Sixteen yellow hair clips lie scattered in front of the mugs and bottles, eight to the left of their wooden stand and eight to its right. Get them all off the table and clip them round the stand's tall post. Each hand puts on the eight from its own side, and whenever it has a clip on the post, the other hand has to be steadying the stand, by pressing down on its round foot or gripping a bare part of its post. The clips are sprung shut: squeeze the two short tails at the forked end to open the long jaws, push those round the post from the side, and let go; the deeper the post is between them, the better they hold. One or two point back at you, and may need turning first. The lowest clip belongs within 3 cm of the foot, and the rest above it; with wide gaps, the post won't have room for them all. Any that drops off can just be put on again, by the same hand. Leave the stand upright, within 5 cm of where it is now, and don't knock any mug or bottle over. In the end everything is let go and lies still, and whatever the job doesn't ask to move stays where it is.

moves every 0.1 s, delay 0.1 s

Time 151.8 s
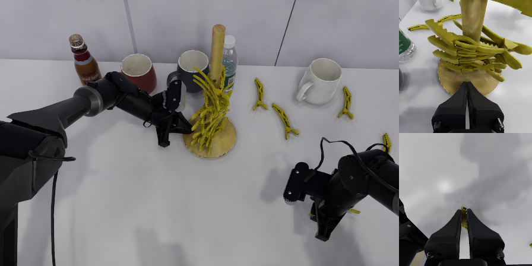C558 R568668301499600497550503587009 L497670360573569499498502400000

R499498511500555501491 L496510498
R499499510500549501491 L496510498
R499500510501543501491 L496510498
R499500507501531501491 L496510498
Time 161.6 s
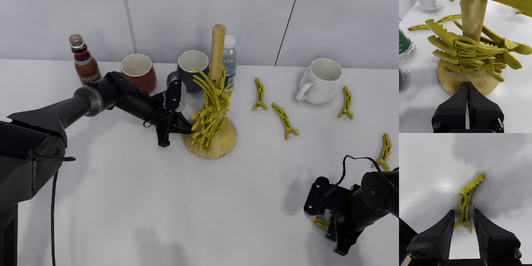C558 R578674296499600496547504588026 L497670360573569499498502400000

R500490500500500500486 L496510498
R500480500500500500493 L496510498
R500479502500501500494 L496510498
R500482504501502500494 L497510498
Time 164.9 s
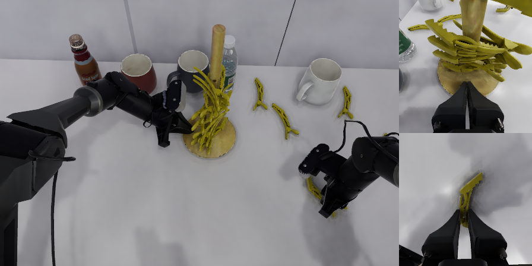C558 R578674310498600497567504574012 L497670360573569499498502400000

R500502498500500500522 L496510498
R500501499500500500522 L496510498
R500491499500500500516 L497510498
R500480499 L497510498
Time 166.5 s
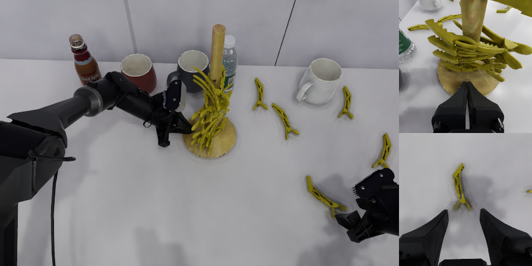C558 R584668303473589538583502555055 L497670360573569499498502400000

R496496501 L497510498
R496496501 L496510498
R496496501 L496510498
R496496501 L496510498
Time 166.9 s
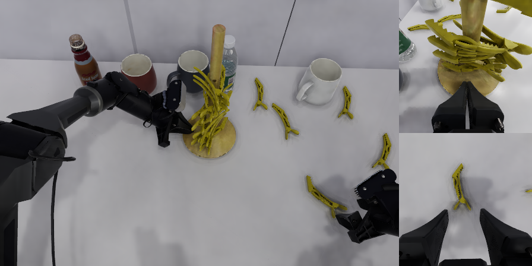C558 R584668303472588539583502555055 L497670360573569499498502400000

R497496501 L497510498
R498497501 L496510498
L496510498
L496510498
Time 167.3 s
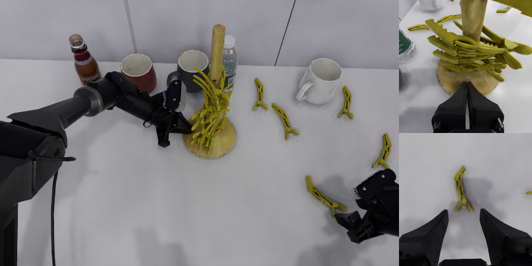C558 R583667303471587539583502556055 L497670360573569499498502400000

L496510498
L496510498
L496510498
R498511504 L496510498
R496522507 L497510498
R496526506 L497510498
R497524504 L496510498
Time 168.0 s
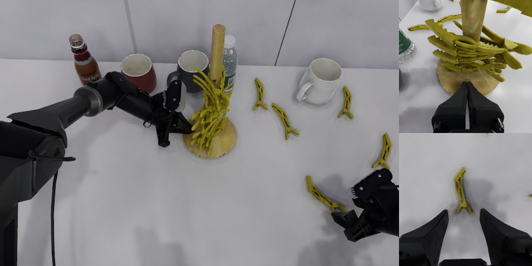C558 R582670304470586541583502556055 L497670360573569499498502400000

R498516501 L496510498
R499510499 L496510498
R499507498 L496510498
R499506497 L496510498
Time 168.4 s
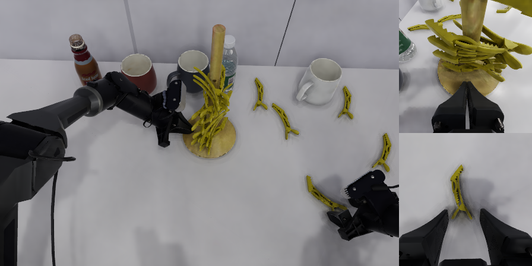C558 R582673306471586542583501555055 L497670360573569499498502400000

R499506496 L496510498
R499506496 L496510498
R499505497 L496510498
R500503499 L496510498
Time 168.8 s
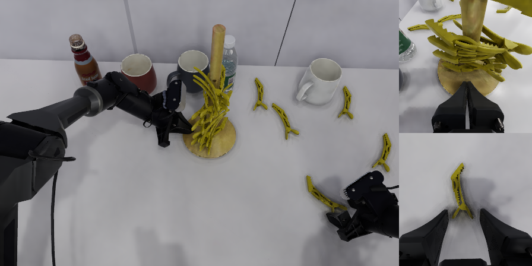C558 R582674305471587541583502555055 L497670360573569499498502400000

R500501499500499500460 L497510498
R500500500500499500460 L497510498
R500492500500500500460 L496510498
R500485500500500501476 L496510498
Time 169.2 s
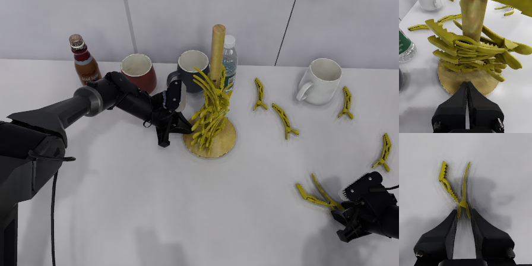C558 R582675305471587540583502556023 L497670360573569499498502400000

R496463501500501500477 L496510498
R492444505501500500477 L496510498
R479433508501501500490 L496510498
R468432509500502500490 L496510498
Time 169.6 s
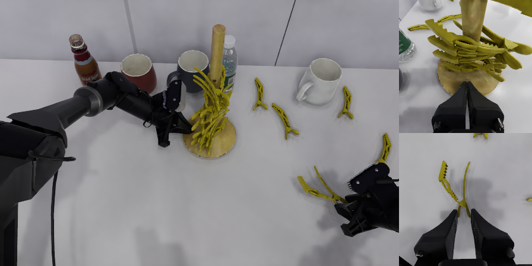C558 R581666306471587540583502556023 L497670360573569499498502400000

R459433511500504500490 L496510498
R456434513500505500490 L496510498
R454435514500505500490 L496510498
R453436515501506500490 L496510498
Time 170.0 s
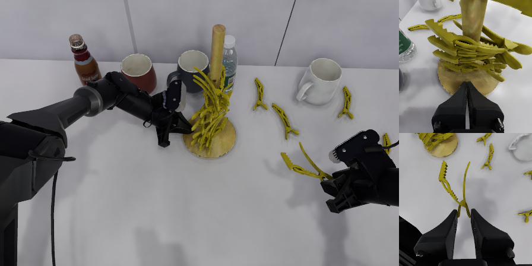C558 R567646310470587539583503556023 L497670360573569499498502400000

R451440517501506500490 L496510498
R449445518501506500490 L496510498
R446451521501506500490 L497510498
R444455523501506500490 L497510498
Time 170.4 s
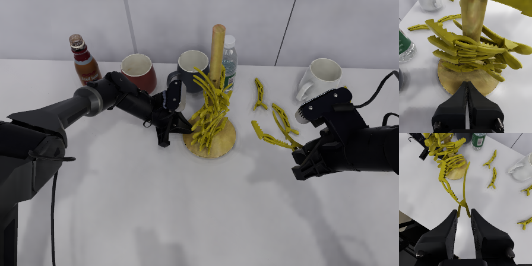C558 R547625316471587540585504553023 L497670360573569499498502400000

R452468526501505500490 L496510498
R462479527502504500490 L496510498
R477490522502503500490 L496510498
R488495518502503499490 L496510498
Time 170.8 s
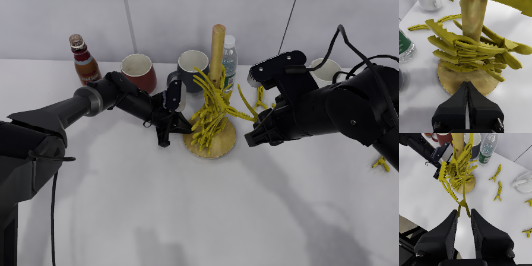C558 R530617324473588540586504550023 L497670360573569499498502400000

R495495511502502500490 L496510498
R499493507503502500490 L496510498
R501492505503501500490 L496510498
R502491504503501500490 L496510498
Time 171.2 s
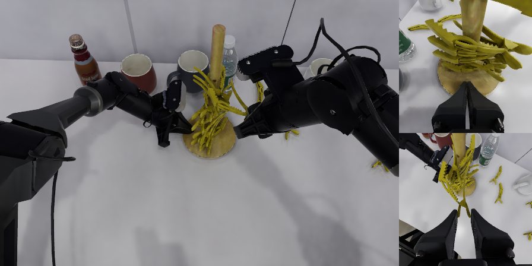C558 R528618326474588539587504549023 L497670360573569499498502400000

R502492504503501500490 L496510498
R502492504503501500490 L496510498
R502493503 L497510498
R501495502 L497510498
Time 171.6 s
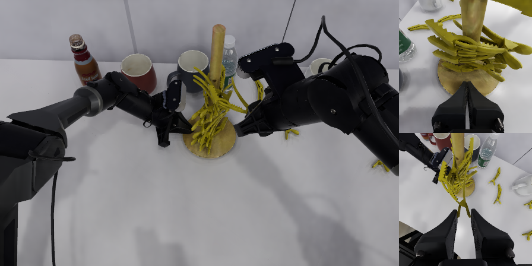C558 R528617327474588541587503549023 L497670360573569499498502400000

R501497501 L496510498
L496510498
L496510498
L496510498
L496510498
R497499501 L496510498
R494499503 L496510498
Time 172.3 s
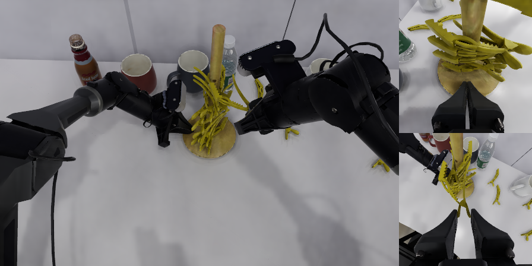C558 R528616328474587542587502549023 L497670360573569499498502400000

R491500506 L496510498
R489503509 L496510498
R490505512 L496510498
R491506514 L496510498
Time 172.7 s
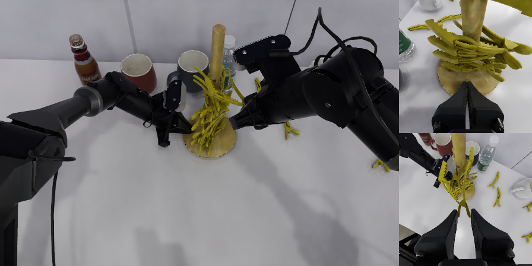C558 R526615329474587543587502549023 L497670360573569499498502400000

R493505515 L497510498
R494505515 L497510498
R494505516 L496510498
R496505517 L496510498
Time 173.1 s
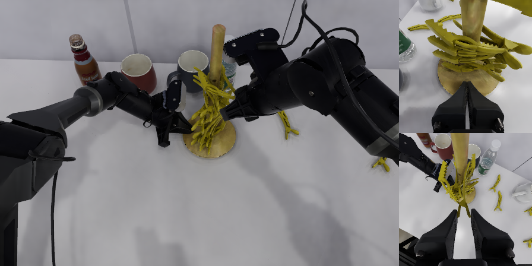C558 R523616334474587543587502548023 L497670360573569499498502400000

R496505517 L496510498
R495505516 L496510498
R495505516 L496510498
R494505515 L496510498
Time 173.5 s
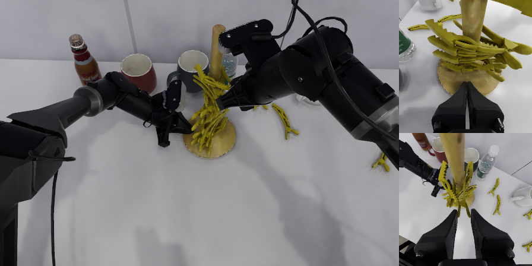C558 R522616340475587543587501548023 L497670360573569500498502400000

R495504513 L496510498
R496504510 L496510498
R498504506 L496510498
R499504503 L497510498
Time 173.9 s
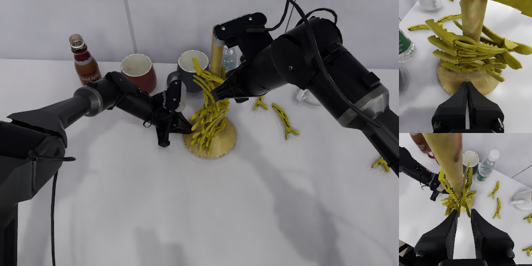C558 R520617343475587543587501548023 L497670360573569500498502400000

R500504502 L497510498
R500503501 L496510498
R500503501 L496510498
R500503501 L496509498
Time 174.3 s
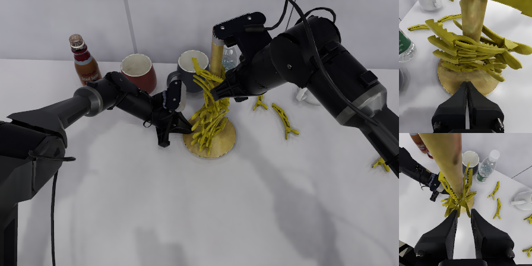C558 R520617344475587543587502549023 L497670360573569500498502400000

R500502501500500501519 L497509498
R500501500500500501519 L497509498
R505500492500500500516 L497509498
R509499483 L496509498
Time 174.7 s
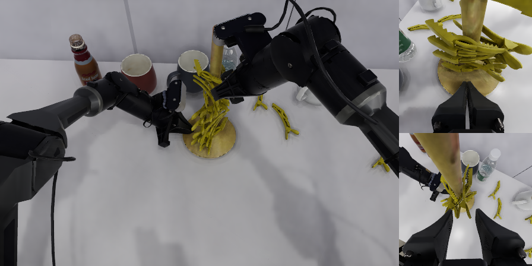C558 R520618344474587542587502549039 L497670360573569500498502400000

R521499471501502501500 L496509498
R530498463502505502500 L496509499
R543510478503508501500 L497509498
R554521497504512501500 L497509498
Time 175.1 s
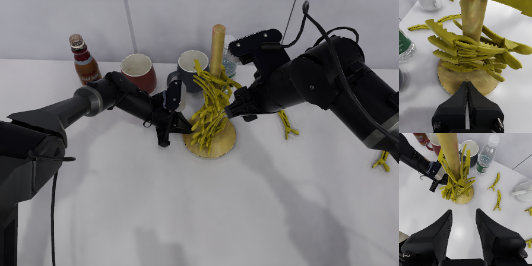C558 R527619335475587541588503547041 L497670360573569500498502400000

R561533519504514500507 L497509498
R563538529505515500507 L496509498
R562539534505515500506 L496509498
R560539536505515501500 L496509498
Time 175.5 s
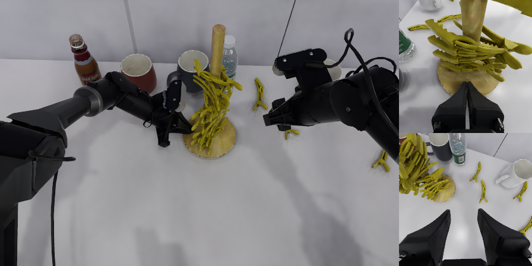C558 R547630339483586547595502531048 L497670360573569500498502400000

R559540538504515501500 L497509498
R559544538504515501500 L497509498
R559544537504515501505 L496509498
R560544537504515501505 L496509498
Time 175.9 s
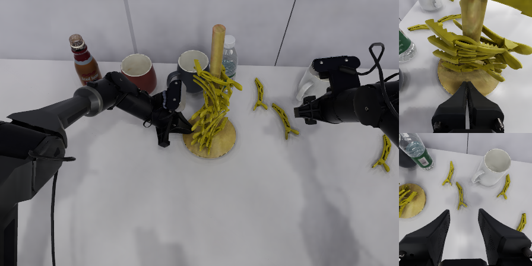C558 R567643351491584553599502513050 L497670360573569500498502400000

R559543536503514500500 L497509498
R559543536503514500500 L497509498
R553537533503512500500 L497509498
R547529532504510500500 L496509498
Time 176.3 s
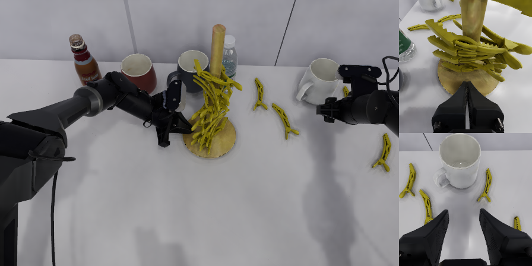C558 R585657360499584555600502499053 L497670360573569500498502400000

R533518524504506500500 L496509498
R523511518504504500500 L496509498
R511504511503502500500 L497509498
R505500507 L497509498
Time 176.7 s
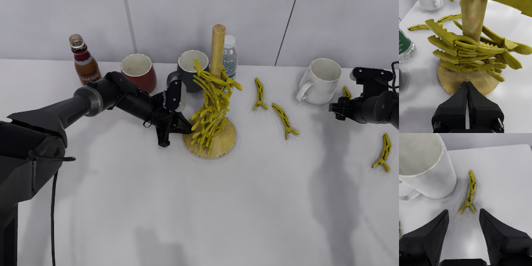C558 R597667367504582556599502489053 L497670360573569500498502400000

R501497504 L497509498
R501497503 L496509498
R501497503 L496509498
R501497503 L496509498
R500498502 L497509498
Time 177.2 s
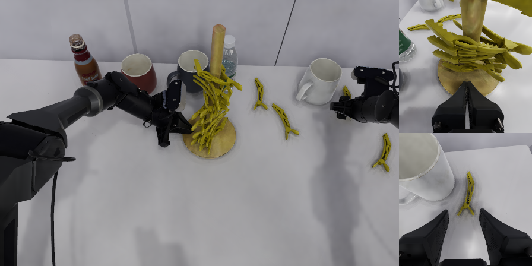C558 R599667368505582557599502489053 L497670360573569500498502400000

L497509498
L497509498
L496509498
L496509498
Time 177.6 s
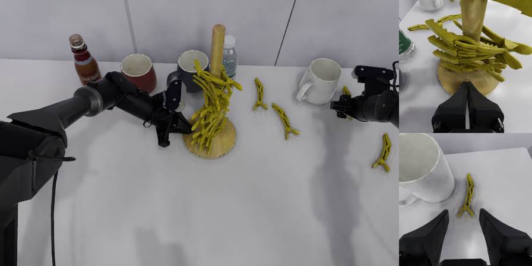C558 R599666369505581558599502488053 L497670360573569500498502400000

L497509498
L497509498
R501512501498500500500 L497509498
R502524502497500500500 L496509498
R503527502497500500500 L496509498
R503522502 L496509498
R503511502 L497509498
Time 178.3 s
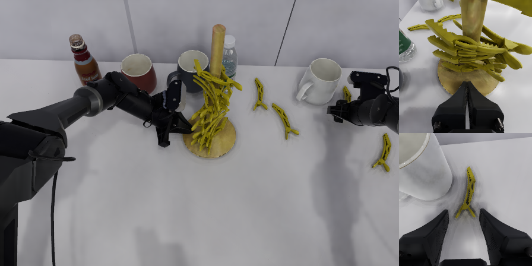C558 R599673369505583556599502488053 L497670360573569500498502400000

R502504501 L497509498
L497509498
L496509498
L496509498
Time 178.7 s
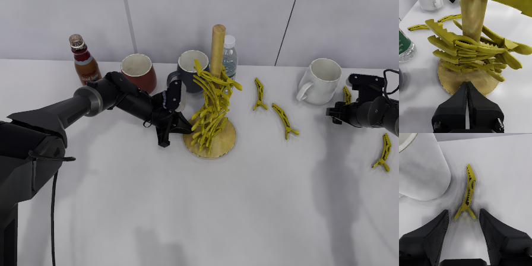C558 R599675369505583556599502488053 L497670360573569500498502400000

L497509498
L497509498
L497509498
R500501500499500500460 L496509498
R500500500499500500460 L496509498
R502494495499500500460 L496509498
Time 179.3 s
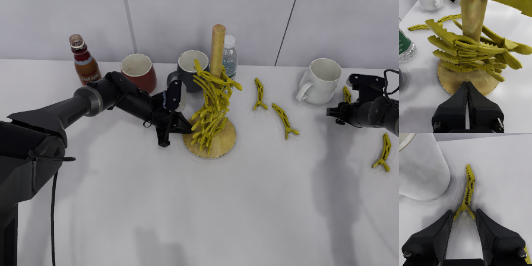C558 R600675369505583556599502488040 L497670360573569500498502400000

R504487490499500500477 L497509498
R507471476499500500477 L497509498
R508456464499500500477 L497509498
R500448454499498500490 L496509498
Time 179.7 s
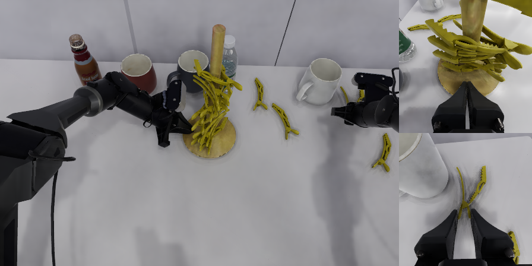C558 R601670366505583556599502488023 L497670360573569500498502400000

R491447448499496500490 L496509498
R474450448499492501490 L496509498
R462453450498490501490 L497509498
R453456454498487501490 L497509498
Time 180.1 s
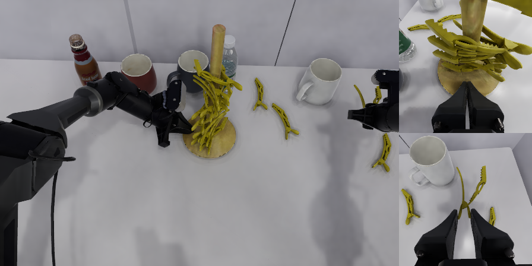C558 R598651351503582556600502492023 L497670360573569500498502400000

R447457455498486500490 L497509498
R446459456498485500490 L497509498
R446459456498485500490 L496509498
R445461458498485499490 L496509498
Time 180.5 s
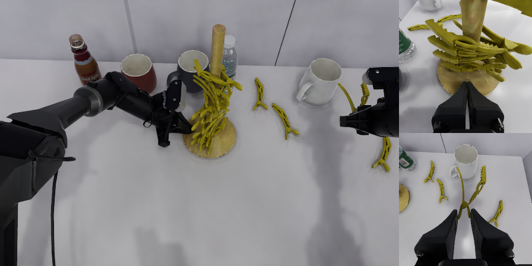C558 R582636339493582556600503508023 L497670360573569500498502400000

R443460460498485499490 L496509498
R441460465499486499490 L497509498
R439461468499486500490 L497509498
R437466472500487500490 L497509498
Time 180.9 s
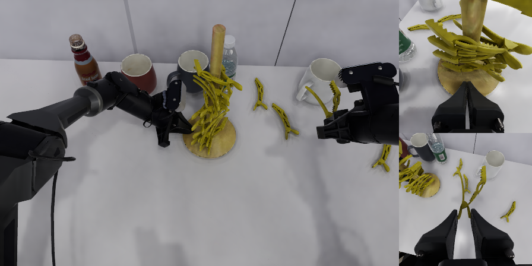C558 R565625329485583553597503524023 L497670360573569500498502400000

R435469476500487500490 L497509498
R433474483500488500490 L497509498
R431479489499488500490 L496509498
R442489498499491499490 L496509498
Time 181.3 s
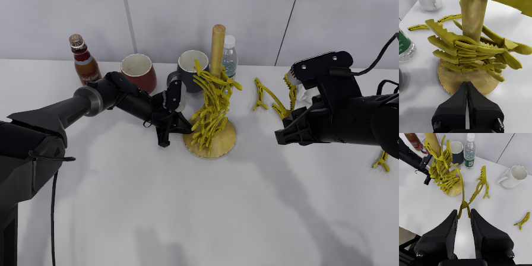C558 R539612322474582550591504541023 L497670360573569500498502400000

R453496504499493499490 L496509499
R470502507500496498490 L497509498
R481505509 L497509498
R491503505 L497509498
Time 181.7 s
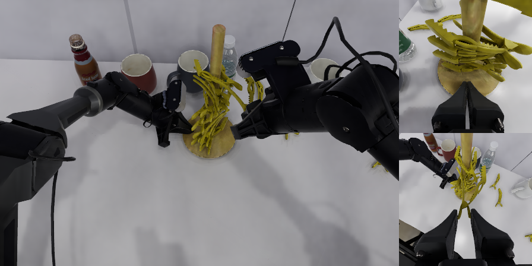C558 R525611324470583547587504548023 L497670360573569500498502400000

R495500503 L496509498
R498498501 L496509498
R498498501 L496509498
R499499500 L497510498
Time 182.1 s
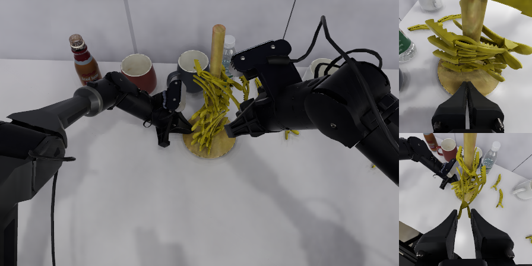C558 R523612325471584547587503549023 L497670360573569500498502400000

L497509498
L497509498
L497509498
L496509498
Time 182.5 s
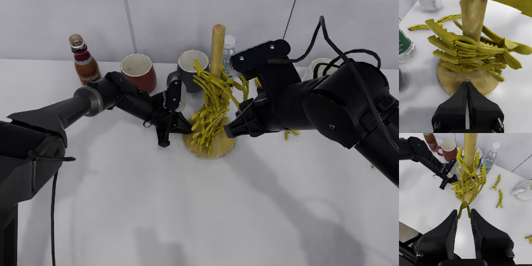C558 R523612325471583547587503549023 L497670360573569500498502400000

L496509498
L496509498
L497509498
L497509498
R497500507 L497509498
R495501513 L496509498
R490502521 L496509498
